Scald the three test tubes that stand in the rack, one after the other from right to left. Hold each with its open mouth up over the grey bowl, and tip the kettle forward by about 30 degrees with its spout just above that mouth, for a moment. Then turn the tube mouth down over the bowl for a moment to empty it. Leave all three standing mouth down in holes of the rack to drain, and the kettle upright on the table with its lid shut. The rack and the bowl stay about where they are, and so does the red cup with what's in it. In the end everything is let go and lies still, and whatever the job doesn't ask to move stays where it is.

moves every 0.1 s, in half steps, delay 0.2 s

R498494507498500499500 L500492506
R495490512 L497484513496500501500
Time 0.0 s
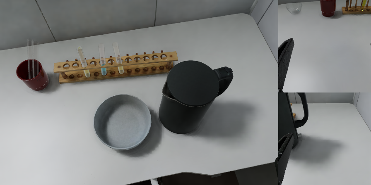C564 R587631279487506599599494513094 L427637252485512598599505515095

R490482530491500498500 L495470533492500500500
R487476543487500497500 L493460550489500497500
R484480556482500497500 L489464565485500498500
R479480560482498497500 L487474572481500499500
R479490545487498497500 L493490558483500498500
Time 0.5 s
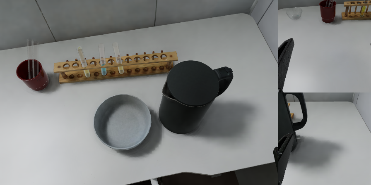C564 R586627285489511599599493512094 L426630258485513598599505514095

R484496548487500497500 L494498562485500498500
R480498555487498497500 L503500572487504497500
R485500552487500497500 L504504565487504497500
R480508547485494498483 L516514564489506499492
R475512546483490498483 L527518567491508498492
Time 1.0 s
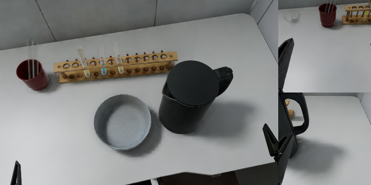C564 R581626298487524596599492515094 L425625274486522596599504513095

R477514546481492499490 L539522566491512498495
R474516542481490499480 L544530562489510499492
R472516541481488499480 L549528563493508498492
R472522541479486500488 L556530566492510500495
R481514528485492500500 L539528545492508502500
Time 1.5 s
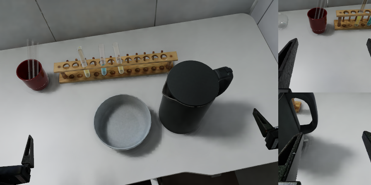C564 R574629308479538590597494525061 L432626288491523597600502509081

R485514527487492499483 L539526543494506502492
R479514529486488502483 L543520550498504501493
R477518537484488500490 L554526562
R485512527489494499500 L539524545
R488506518492496500493 L539526543498504501492
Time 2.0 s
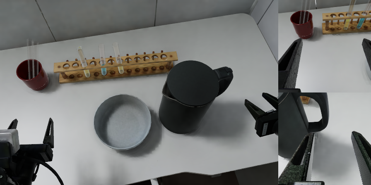C564 R569633315470548582593498536043 L441630300495524597600502505073

R489506511494496502493 L543522550502502499492
R489506513494494502500 L552528560501502502495
R492504508496496501500 L539526543
R498498507 L539526543501504502493
L543524550504502501493
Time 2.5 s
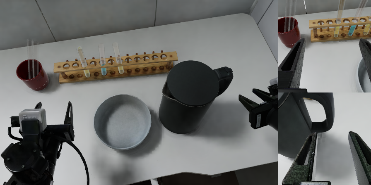C564 R567635319467552578592500539037 L450634311496523597600502503066

L550530561504502501500
L538530541
L538528539501502502492
L544524548504502501492
L553528558506502500500
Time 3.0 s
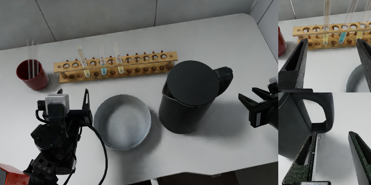C564 R567635319467552579592500539037 L459637322498519598600501502056

L538530539
L538530539502502501493
L544524548507502502493
L553528558509502502500
L540528539
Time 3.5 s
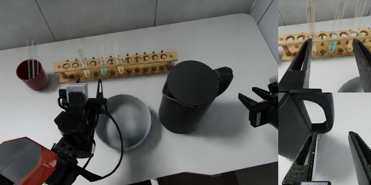C564 R567635319467552578592500539037 L468640333499512599600500501045

L534528534502502501493
L532522533504502501493
L532520535506502500500
L528522527
L525518522
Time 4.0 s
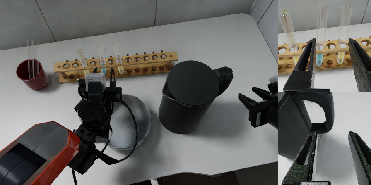C564 R567635319467552578592500539037 L476644342501507600600500500039

L519514516502500501500
L516512512
L513512511
L513510511502500501500
L513510511
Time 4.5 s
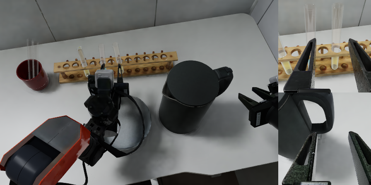C564 R567635319467552578592500539037 L480646346501505600600499499039

L513512511
L512508507
L507506504
L504506501
L502504499
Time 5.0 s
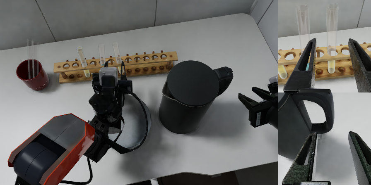C564 R567635319467552578592500539037 L482647349501504600600499499039

L504504499
L504504499
L502504499
hold
hold
hold
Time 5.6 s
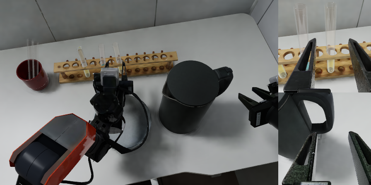C564 R567635319467552578592500539037 L482647349501504600600500499039

hold
R494508508 L499506511503500497500
R490516517500502500500 L500510523505500496500
R483534536498504499500 L499518542505500495500
R477548546498506499500 L497522555505500495500
R481540530 L495518541
R483536528 L495516535
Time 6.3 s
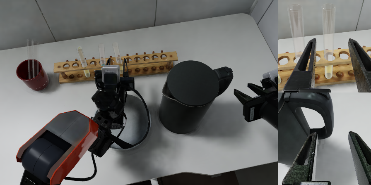C564 R564639326469552580593499536037 L483649355501500600600497499039

R484528533 L499510534
R486530533 L498504532
R489522528 L498500521500500500492
R490516525 L497498513500500500492
R492514523 L498494509502500499495
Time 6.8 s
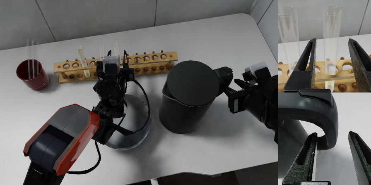C564 R561646332469553579593500537037 L483651362501501600600497499035

R493512519 L498494507
R494508516 L497496505
R495504514 L497498505
R495506512 L499496502
R495506514 L499494502
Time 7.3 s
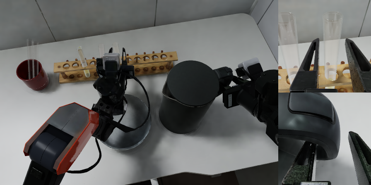C564 R559649336469554579593500537037 L483650363501500600600497499031

R495508514 L499494502
R497504511 L498492501
R497500505501502502464 L498494501499500498477
R499498502501502502464 L498496501499500498477
R501498502502500499478 L498494501500500500488
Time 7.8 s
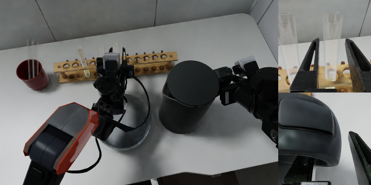C564 R558651339469554579593500536023 L483650363501501600600497499020

R501498502500500500481 L498494501502500499492
R501498502501500502481 L498494501502500499492
R501496502501500502481 L500496500500500500492
hold
hold
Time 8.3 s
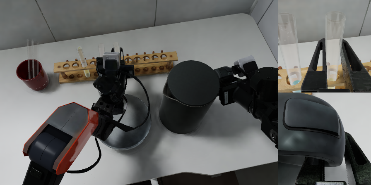C564 R558651339469554579593500537020 L482650364501501600600497499017

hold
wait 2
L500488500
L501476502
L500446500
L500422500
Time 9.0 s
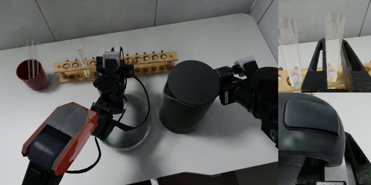C564 R558651339469554579593500536020 L482649364501502600600498499017

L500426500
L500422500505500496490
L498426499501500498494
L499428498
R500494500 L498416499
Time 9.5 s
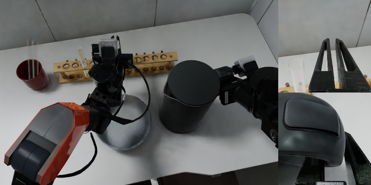C564 R558651339469554579593500536020 L482636364501502600600497499006

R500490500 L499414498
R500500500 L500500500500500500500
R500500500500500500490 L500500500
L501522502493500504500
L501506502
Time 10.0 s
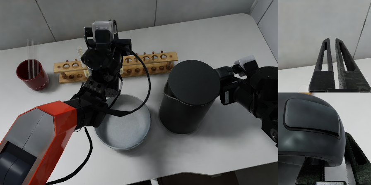C564 R558651339470554578593500536020 L482624364501500600600497499006

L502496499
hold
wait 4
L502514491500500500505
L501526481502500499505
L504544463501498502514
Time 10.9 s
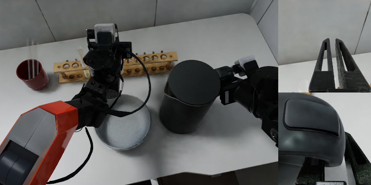C564 R558651339470555578593500536020 L481625363501502600600497499008

L507554450497498503512
L512558447495500504507
L511556456495502504511
L507550467494502502510
L503548474492500502506
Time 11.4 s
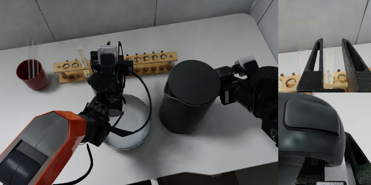C564 R558651339470555578593500536020 L483634353500502600600498501026

L502540479494500502500
L503532482
L503526487496502501500
L502524491
L500520494
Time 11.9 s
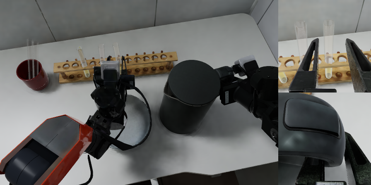C564 R559651339470555578593500536020 L483642349500506600600499500032

L500520494
L502522493
L502522493498502501500
L501518496
L499512498
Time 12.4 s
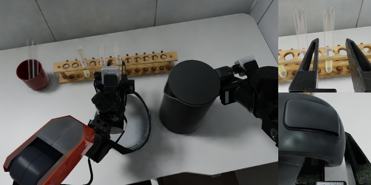C564 R559651339470555578593500536020 L483646347500506600600500500032

L500506500
hold
hold
hold
hold
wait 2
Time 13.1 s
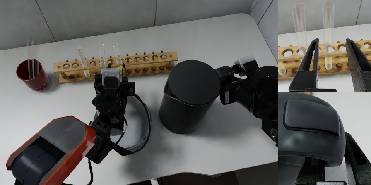C564 R559651339470555578593500536020 L483647347501507600600500499032

hold
L499506513501500498500
L498512523505500496500
L493520543508500498500
L491526550508500498500
L490524546506498498500
L494518537
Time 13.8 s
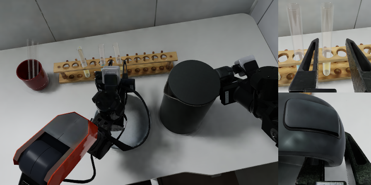C564 R559651339470555578593500536020 L483649353502502600600497498032

L498510532
L500506529
L498504523
L498504517
L498498517
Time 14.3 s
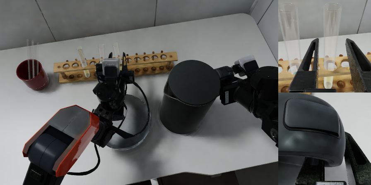C564 R559651339470555578593500536020 L483651360501501600600496499032

L499492519
L497490513500500500495
L496490507500500500495
L497492503500500500478
L498494501500498500480
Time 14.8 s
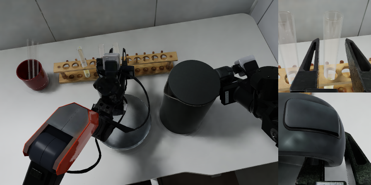C564 R559651339470555578593500536020 L483651363502501600600497498028

L498492501500498500489
L501494502502500499492
L499494502502500499492
L499494502500500500492
L500494500
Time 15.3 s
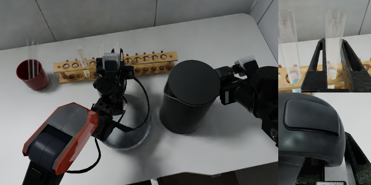C564 R559651339470555578593500536020 L482651363501502600600497499017

L500494500
L500496500
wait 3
L500486500
L500474500
L500446500
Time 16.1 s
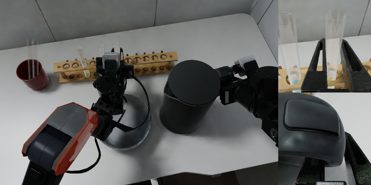C564 R559651339470555578593500536020 L482650363501502600600497499017

L500424500504498499490
L500430500
L498426501
L498426499
L498422499
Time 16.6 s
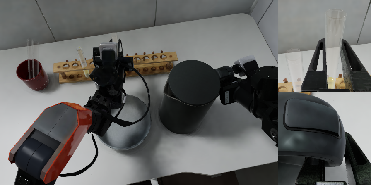C564 R559651339470555578593500536020 L482638363501502600600497499017

R500496500 L498412499
R500490500 L497414497
R500488500 L499428496
R499472502 L502442470502502499490
R497454505 L507458444
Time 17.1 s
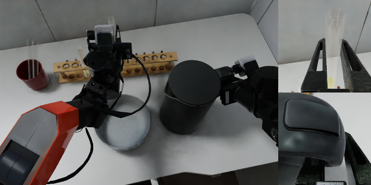C564 R559651338470556577593500536020 L481621363501501600600497499017

R496456507507500502490 L508472452
R489440513511498501490 L510480447498504501490
R483426515513498501490 L509490435498504501490
R480410516517496502490 L509494421499506502490
R478420517518496503490 L511492441
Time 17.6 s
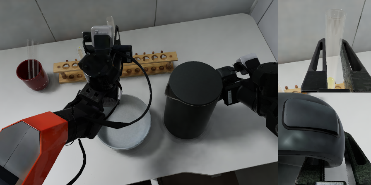C564 R560648336474561574594498535020 L483617352502503600600498498017

R477422515516496500490 L506492440500504500490
R472420512513496496490 L508494431498504501490
R467408509515496496490 L511494420498506501490
R468414513517496502490 L509490442
R466416513519496501490 L506492440500504500490
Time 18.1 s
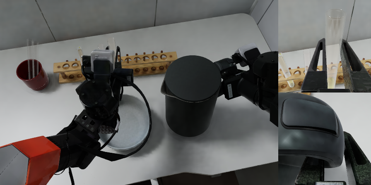C564 R557638337476561575592491537020 L484617338505505600600499495017

R464420512516498500490 L507496434501504502490
R461420511514498498490 L511496428501506502490
R462418513517496502490 L510494439500506500490
R475434513516498506490 L505496465
R476442511514500506490 L503496474
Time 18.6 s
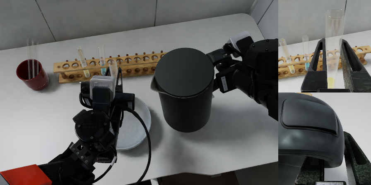C564 R551628337479560577591484538020 L486616323508505600600500492017

R475444509512500505490 L503498474500502500490
R472440512512500507490 L504500470
R473442514515500508490 L503498474
R479448514514500506490 L502498479
R482456511510500507490 L502500485500502500490
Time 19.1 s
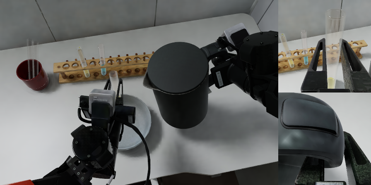C564 R547621337480558579591481538020 L487616316510506599599500490017

R482456511510502507490 L502500491
R480452512513502509490 L501500496
R477452513513500509490
R482456511511500509490
R489460511511502509490
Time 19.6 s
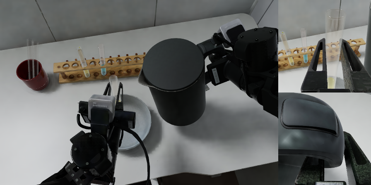C564 R544619338480558579591480537020 L487616314511506599599500489016

R491462511511502509490
R491462511511500509490
R491464511510500507490
R491464511510500507490
R494468508510500507490
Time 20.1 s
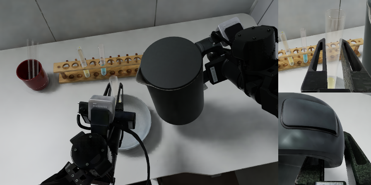C564 R544618338480557580591480537020 L487616314511506599599500489016

R497480505505500505490
R500488500
R500494500
hold
hold
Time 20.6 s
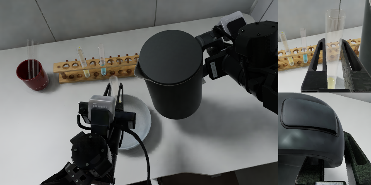C564 R543615339479554582591481536020 L487616314511506599599500489016

hold
R493484498503500497490
R488472495506502492490
R475442492510502485490
R462422490513500480490
R459422493514498477490
R461434494513496478490
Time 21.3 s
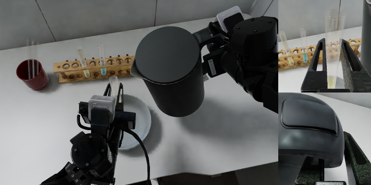C564 R540605338486551585590470533020 L487616314511506599599500489016

R471454493510498475490
R476464494507500473490
R481476497507500479490
R485484498505500486490
R494496500502500491490
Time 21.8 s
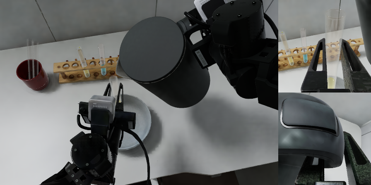C564 R533592336492545589583453531020 L487616314511506599599500489017

R498504501500500492490
R501508502500502494490
R501508502
R501508504
R501508504
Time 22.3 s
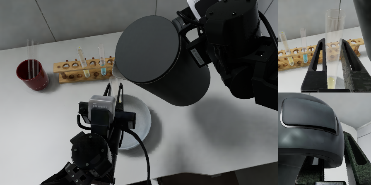C564 R532590335493544590582451531020 L487616314511506599599500489017

R501506502
R501504502
hold
hold
hold
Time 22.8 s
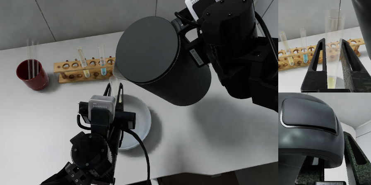C564 R532591336494544590581449530020 L487616314511506599599500489017

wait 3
R507508502497500505490
R514516505496500509490
R527536509491500519490
R542544511490502525490
R549554513490502530490 L499500498504500499490
R550558515488502530490 L499502496508498500490
R538542510489502522490 L501508498506498500490
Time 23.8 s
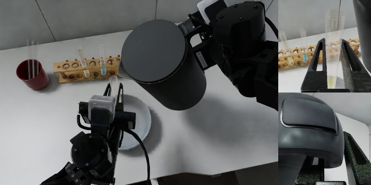C564 R537601338486549586587465534020 L487615314511504599599499489017

R537540515494504516490 L503514497504498501490
R538542518495502518490 L501512498506496500490
R536540519495502518490 L501510498506496500490
R541546520495502512490 L504512499500500471490
R540548524495500512490 L504508501496502441490
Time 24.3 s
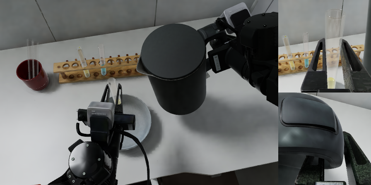C564 R546613342480552583592480535020 L486615313508497600600499492017

R540550524494500510490 L502504501495502437490
R544558523494502508490 L500502500495504437490
R542562524496500509490 L500502500496504433490
R539558522496500509490 L500502500495502437490
R541560522494500510490 L499502502495502437490
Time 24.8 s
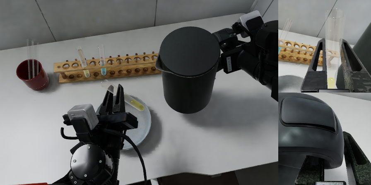C564 R555624348476552582593488535020 L487616313509497600582444491017

R541560522494500510490 L499504502494502433490
R541558520494500510490 L499504502495502437490
R540562518492498508490 L500504500494502435490
R535558513492496508490 L500504500494502433490
R530552512492498508490 L501502502496502441490
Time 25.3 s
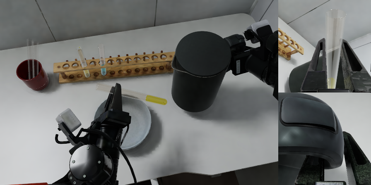C564 R565637354473552581594494535020 L487616313509497600535407494017

R518534505493498506490 L499502502498500469490
R509528502495498505490 L498504501498502461490
R504528499498496507490 L500504500495502445490
R505534496495496505490 L501504502496502449490
R505532495493498504490 L501504502496502464490
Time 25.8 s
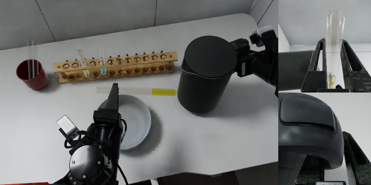C564 R570644357471552581593497535020 L487616313509496600489401497016

R500528494493498504490 L501504502495502460490
R495520495495498505490 L499502502497502451490
R495522495495498505490 L498502501496502447490
R496526493493498506490 L500502500495500454490
R497528490493498504490 L501504502495502437490
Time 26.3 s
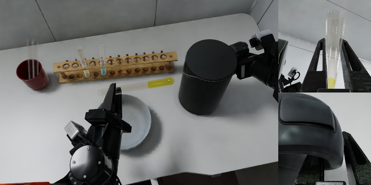C564 R571648357471552581594497535020 L487616313509496600448415501016

R497532488490498503490 L501504502492504413490
R498532486490498503517 L501504502492504405490
R498532486488498501517 L500504500492504403490
R500534484488498501514 L500504500495502445490
R496544478484496500500 L502504501499500488490
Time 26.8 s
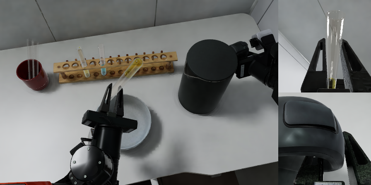C564 R572646359471547583594497534034 L486616313508496600403476507016

R496544478484496500500
R496544478483498498500
R499538482485498500500
R499530488489498499500
R500522492492500500500
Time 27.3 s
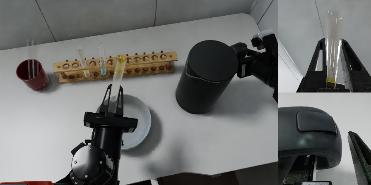C564 R571648358470549581593499536035 L487617313508496600402481507017

R501512496
hold
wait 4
R505494488
R510490475
R518476453
